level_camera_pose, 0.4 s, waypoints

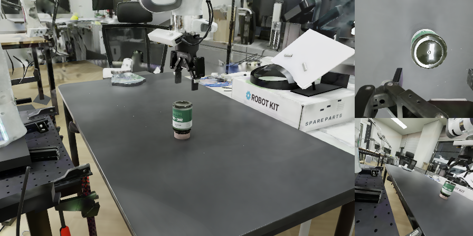R 29 266 916, -1 100 0, -55 -1 83, 88. Camera 435, 0 38 93, 100 0 0
R507566479499600500445499583088

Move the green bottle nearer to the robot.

R505587477499600500445499583088
